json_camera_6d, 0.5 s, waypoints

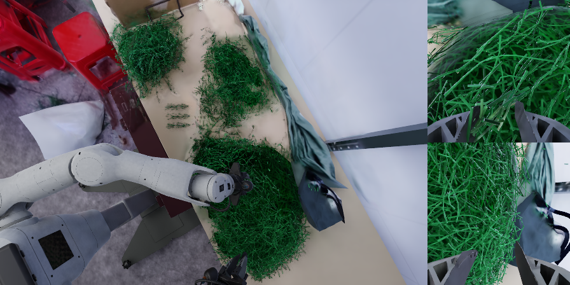R 95 385 738, 54 -47 70, 57 -41 -72, 36. L 138 153 851, 61 7 79, -2 100 -7, 30. Camera 1029, 0 -8 -100
{"right": {"position": [0.095, 0.385, 0.738], "rotation": [-0.621, -0.782, -0.048, 0.567, -0.406, -0.717], "gripper": 0.036}, "left": {"position": [0.138, 0.153, 0.851], "rotation": [0.794, -0.031, -0.608, -0.018, 0.997, -0.074], "gripper": 0.030}}

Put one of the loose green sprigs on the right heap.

{"right": {"position": [0.095, 0.385, 0.738], "rotation": [-0.621, -0.782, -0.048, 0.567, -0.407, -0.716], "gripper": 0.037}, "left": {"position": [0.138, 0.153, 0.850], "rotation": [0.794, -0.030, -0.607, -0.018, 0.997, -0.074], "gripper": 0.065}}
